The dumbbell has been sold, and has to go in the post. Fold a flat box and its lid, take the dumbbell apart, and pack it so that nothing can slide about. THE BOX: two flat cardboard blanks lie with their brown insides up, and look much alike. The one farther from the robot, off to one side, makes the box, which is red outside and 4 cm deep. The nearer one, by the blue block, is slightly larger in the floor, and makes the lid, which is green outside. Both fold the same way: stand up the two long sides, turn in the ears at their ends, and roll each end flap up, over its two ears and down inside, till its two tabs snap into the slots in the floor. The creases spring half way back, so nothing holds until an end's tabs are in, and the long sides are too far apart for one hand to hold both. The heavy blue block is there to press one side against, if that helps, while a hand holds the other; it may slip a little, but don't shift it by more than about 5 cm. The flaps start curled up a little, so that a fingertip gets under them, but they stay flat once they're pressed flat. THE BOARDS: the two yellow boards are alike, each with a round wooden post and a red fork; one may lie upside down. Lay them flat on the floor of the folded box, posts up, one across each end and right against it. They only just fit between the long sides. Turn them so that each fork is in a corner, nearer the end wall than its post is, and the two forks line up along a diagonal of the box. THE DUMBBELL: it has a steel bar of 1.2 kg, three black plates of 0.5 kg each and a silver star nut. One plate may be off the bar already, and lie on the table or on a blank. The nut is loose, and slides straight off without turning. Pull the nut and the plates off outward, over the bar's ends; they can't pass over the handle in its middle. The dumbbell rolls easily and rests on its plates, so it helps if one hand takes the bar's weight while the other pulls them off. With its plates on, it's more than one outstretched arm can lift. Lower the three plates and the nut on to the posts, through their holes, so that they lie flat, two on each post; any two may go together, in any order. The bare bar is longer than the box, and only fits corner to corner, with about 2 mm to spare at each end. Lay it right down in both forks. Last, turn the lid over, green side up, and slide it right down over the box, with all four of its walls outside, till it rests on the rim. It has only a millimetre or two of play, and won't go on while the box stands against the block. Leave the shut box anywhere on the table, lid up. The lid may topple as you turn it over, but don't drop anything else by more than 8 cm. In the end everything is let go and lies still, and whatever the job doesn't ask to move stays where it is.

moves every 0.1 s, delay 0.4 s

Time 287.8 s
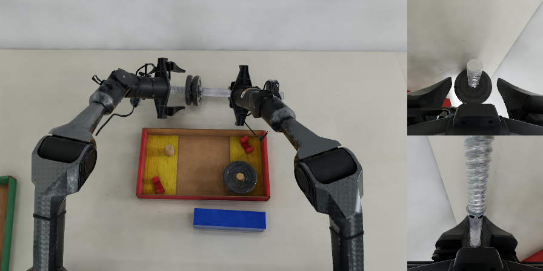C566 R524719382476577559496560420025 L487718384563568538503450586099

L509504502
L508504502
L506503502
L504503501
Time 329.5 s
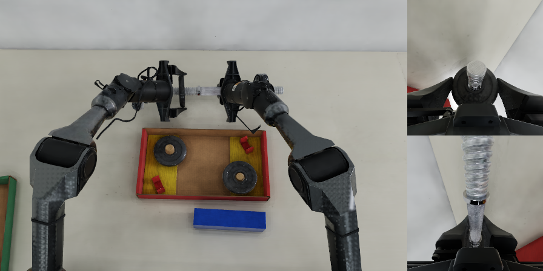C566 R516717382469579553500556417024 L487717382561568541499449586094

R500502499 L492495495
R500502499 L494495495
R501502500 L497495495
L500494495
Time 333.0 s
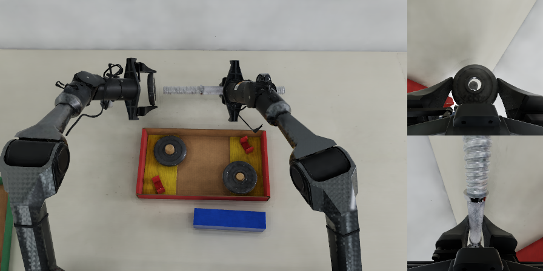C566 R517717383470579553499556417024 L466714381561568541499449586094

L499504499
L499504499
L499504499
L499503499
L500503499
L499503499
L499503499
L499502500
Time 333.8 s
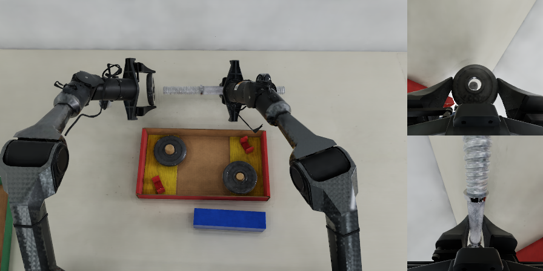C566 R517717383470579553499556417024 L466714381561568541499449586094

hold
hold
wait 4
L499488501509504511490
L498476501517508521490
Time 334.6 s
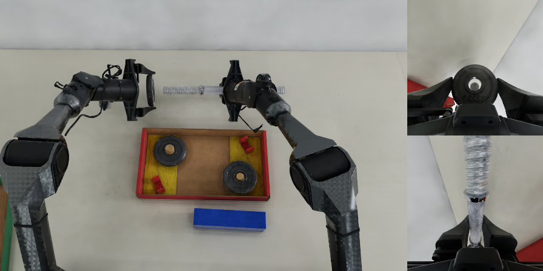C566 R517717383470579553499556417024 L466715381561568541499449586094

L497467500523511529490
L500462500527513531490
L502468495527515532490
L503477490525517533490
L505487484523519533490
L507493480522520533490
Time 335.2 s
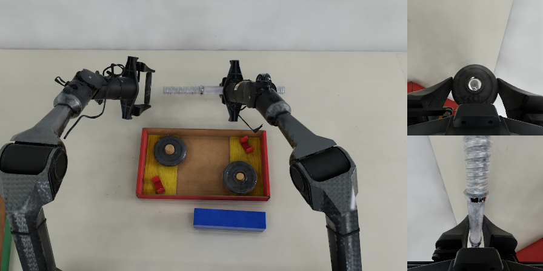C566 R517717383470579553499556417024 L464709380550573546518439577094

L509497477523522532490
L511499476523524531490
L513499475524527530490
L514498476524528528490
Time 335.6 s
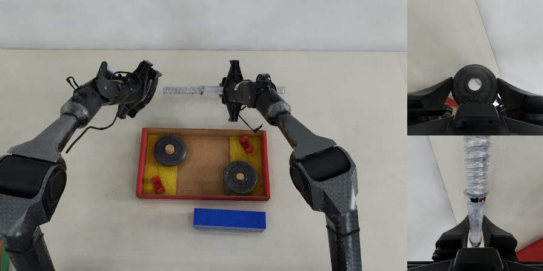C566 R517717383469579553499556417024 L466703374536576554554436554094

L515496476524530525490
L516495477524531523490
L518495475525534520490
L520496473525536518490
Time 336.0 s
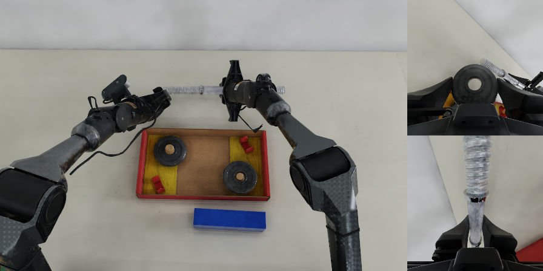C566 R517717383469579553499556417024 L469707363528576558584451524094

L524498471523539514490
L528499469522541512490
L526507477519540509490
L523515483517539507490
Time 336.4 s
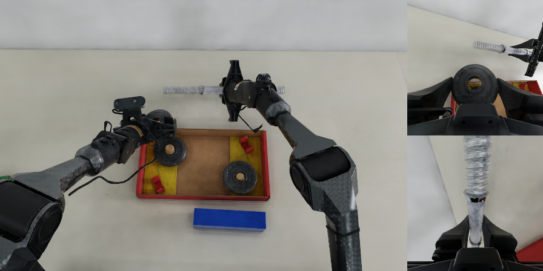C566 R517717383469579553499556417024 L471710352529573562596475485094

L518510492512527502490
L513503495508515499490
L511496497505507497490
L511493499504505495490
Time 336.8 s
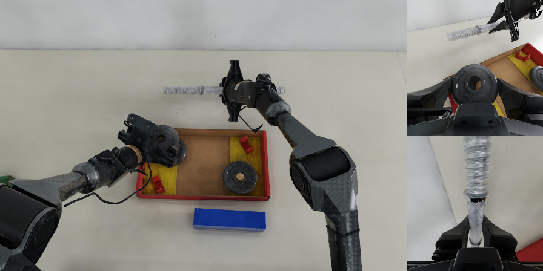C566 R517717383469579553499556417024 L475714342542569559583496445094

L511494499503504495490
L511494499503503495490
L509495499503503495490
L506496499502502497490
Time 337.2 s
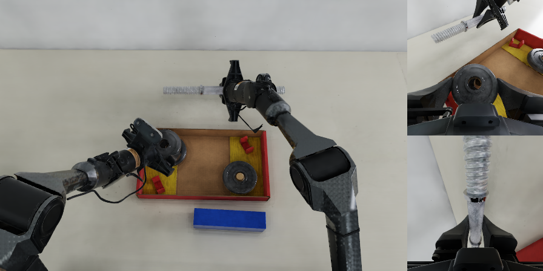C566 R517717383470579553499556417024 L476717341548568556574503432094

L503498500
hold
hold
hold
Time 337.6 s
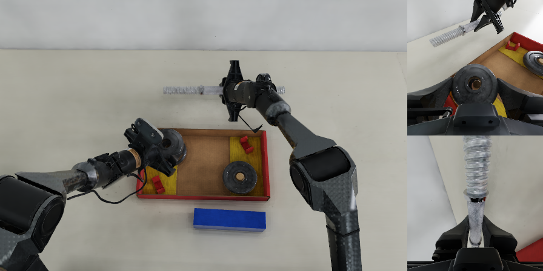C566 R517717383470579553499556417024 L478716341552565556572502431094

L502500499499500499490
L504500499
L503500499
L502500500
L502500500
L502500500
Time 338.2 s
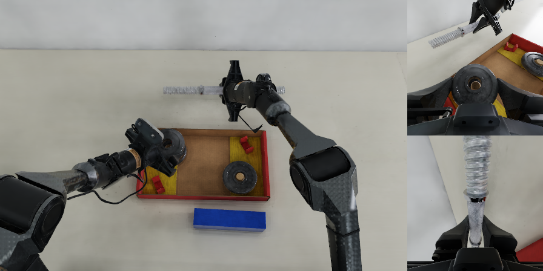C566 R517717383470579553499556417024 L479716341553564556572502430094

L502499500
L502499500
L502499500
L502499500
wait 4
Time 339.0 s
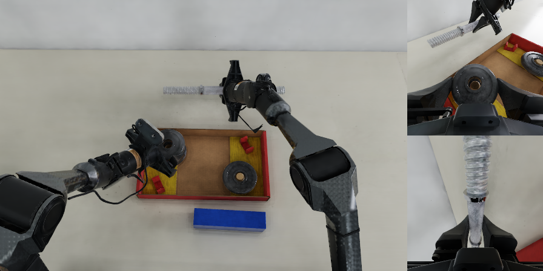C566 R517717383470579553499556417024 L479716340553564556572501430094

L499499501
hold
L499502501
L499504501
L499506500
L499507500
L498508500
L498509499
L498510499
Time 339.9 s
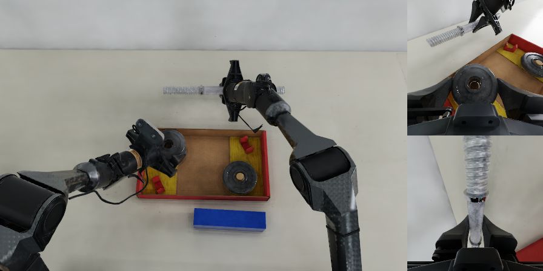C566 R517717383470579553499556417024 L480717341553564556572500431094

L498511499
L498512499
L498510498
L498508498
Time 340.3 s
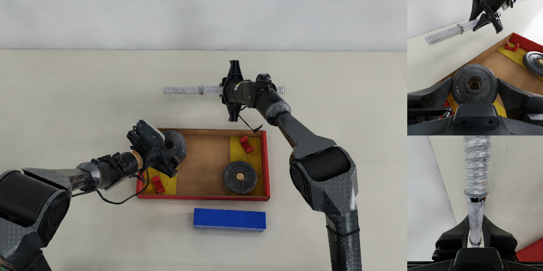C566 R517717383470579553500556417024 L480718341553564556572500431094

L497508498
L497508497
L497508497
L497507498
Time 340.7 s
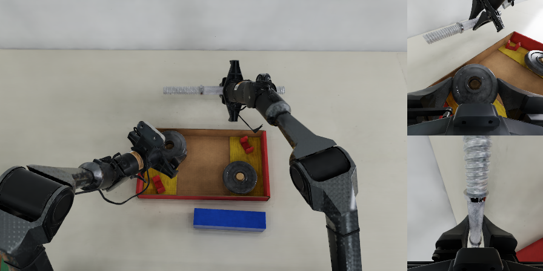C566 R517717383470579553500556417024 L480720341554563557572500431094

L498505498
L498502499
L498501499
L498501499
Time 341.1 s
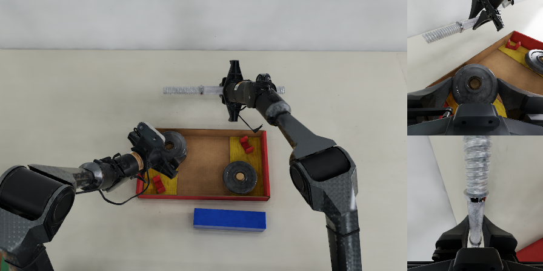C566 R517717383470579553500556417024 L480721341554563556572501430094

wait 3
L499502498499500500514
L499503498498500500507
L497488495498500500506
L493475491
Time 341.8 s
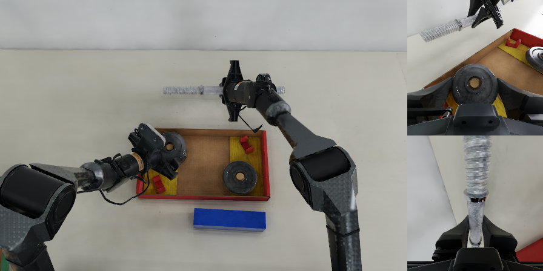C566 R517717383470579553500556417024 L480722341554563556571502430094

L481472480498499506500
L468480470495496509500
L455497459493493513494
L447508454492491515494
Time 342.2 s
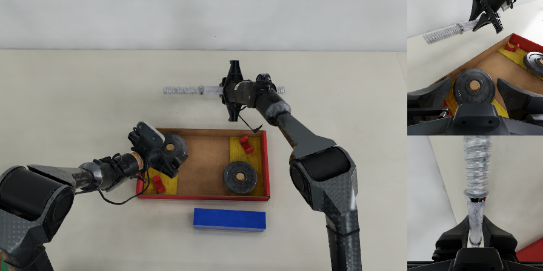C566 R517717383470579553500556417024 L481718341555561557572499431099

R500490499 L444515451492490517492
R500480499 L442516452493489516495
R500467497501500501490 L442515452494488515494
R500455496502499501490 L442513451494487514500
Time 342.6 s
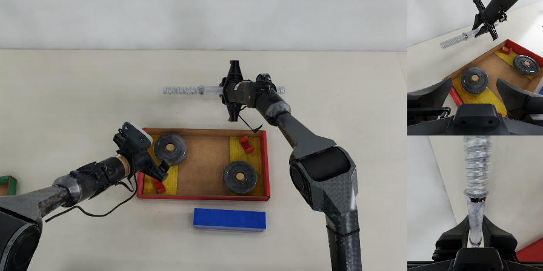C566 R517717383470579553500556417024 L474708335552563558575500434097

R495461482499496501490 L443513450494486513493
R491472468496493500490 L444513449493486512495
R488489456492491498490 L445514448492484511493
R485505447488490497490 L445514447490483511495
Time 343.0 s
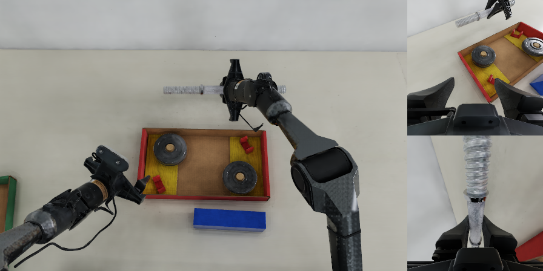C566 R518713382470579553500555417024 L455709319533571562583508445087

R484515444486489496490 L445514446486478509493
R485517443486489496490 L445514445483473508495
R487514444487489496490 L445514443482469506493
R487510446488489497490 L444514442482466505495
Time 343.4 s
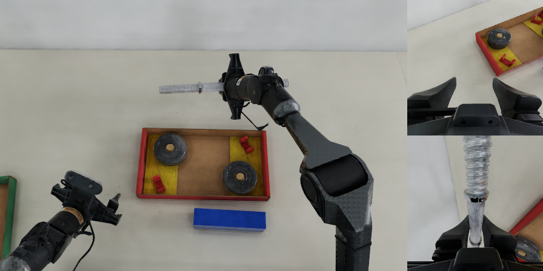C566 R515702375467579551506555417024 L437709305516575565591515461079

R487508446488489498490 L444513441485462504493
R487509445487489498490 L447512441487460503495
R487512442486488497490 L449512441491455502494
R488515440485488496490 L452511442494453502500
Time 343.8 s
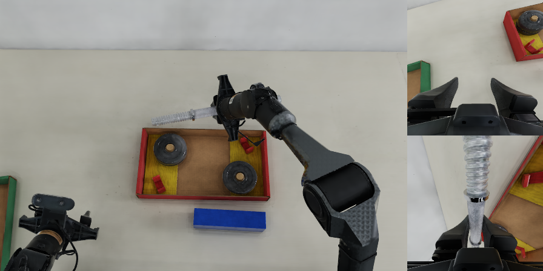C566 R510706358465586537519545413024 L419710291492581558598517491070

R493514455487491497490 L470509458495469500500
R495521459486492496490 L471508460497469498495
R495528459484491496490 L466508458498466496495
R498524468486494496490 L459509451494461485493
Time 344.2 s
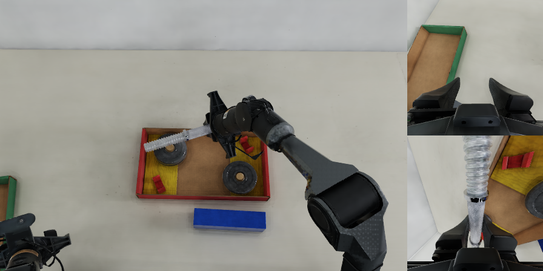C566 R506706344463589526530538413024 L400711275463583541589520540062

R501521474488496497490 L456507451492462475495
R502519479489498497490 L456505453493464469493
R503517482490499497490 L458507452493463466495
R504516483490499497490 L464509450495467467493
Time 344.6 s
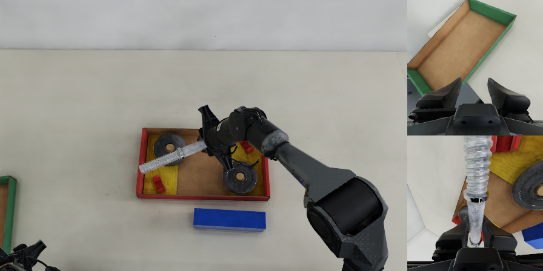C566 R502708335462591517539533414024 L387713261450585520563519575056

R504516483490499498490 L467509450497470470495
R503514484491499498490 L468507451502476476493
R503511487493499498490 L468507453505479481495
R502506492496500499490 L468506455507481485493
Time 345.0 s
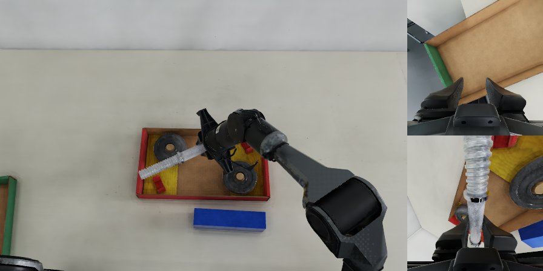C566 R502709333463592515541531414024 L368713247473596497528511595048

R501502497 L467506458509483486495
L484505475507490488500
L500505490505497491500
L511505502503502492500
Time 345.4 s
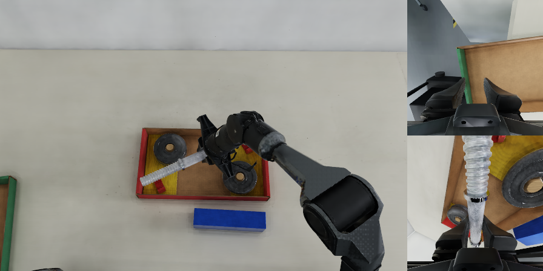C566 R503712329464593508542524412024 L352714230494600494499506600039

L512505504503503493500
L511505504502503493500
L511505503502503493500
L509504503502502495500
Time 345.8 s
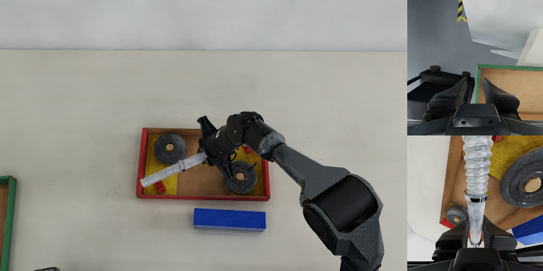C566 R503713329464593507542523412024 L343715220500600498484502599036

L505502501501502497500
L502501500
hold
hold
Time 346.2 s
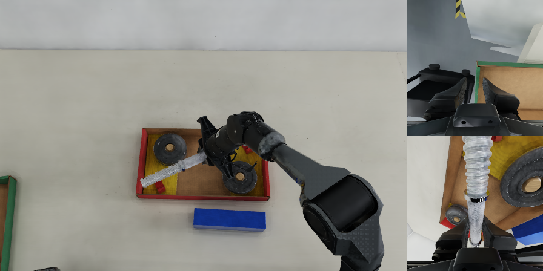C566 R503713329464593507542523412024 L345716221504600500486501599036

hold
hold
R502504500499499497490
R504509500499499494490
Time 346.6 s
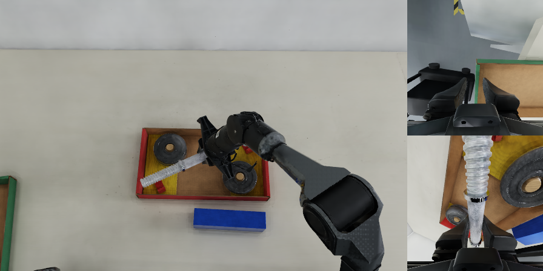C566 R503713329464593507541523412024 L346716221506600501487500599036

R504512500499499494490
R503514501500499494490
R501514502501499495490
R500513502501499496490
R496509502502499498490
R493505502
R491503501
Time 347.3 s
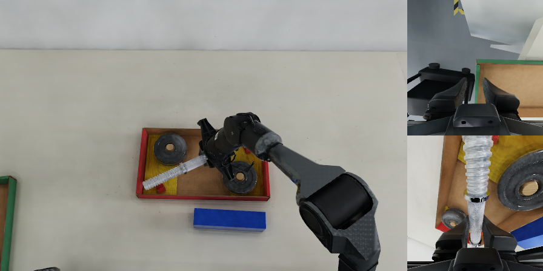C566 R504716328469595506543519412024 L346716221506600501487500599036

R491502500
R494502501
R496502502
R498505504501498500490
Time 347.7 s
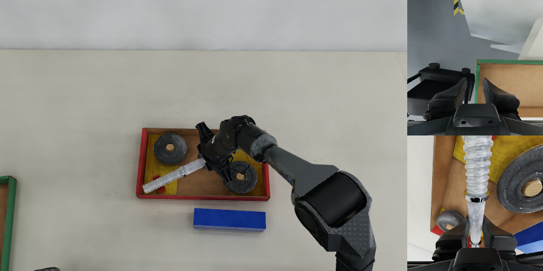C566 R503718327471595505543518411024 L346716221506600501487500599036

R499509504500498502490
R499511504500498504490
R499513503499498505490
R500514502499499504490
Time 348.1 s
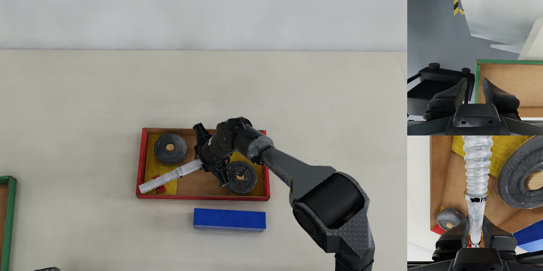C566 R501718326470595505542518411024 L346716221506600501487500599036

R501514502
R501513502
R502513502
R503514501
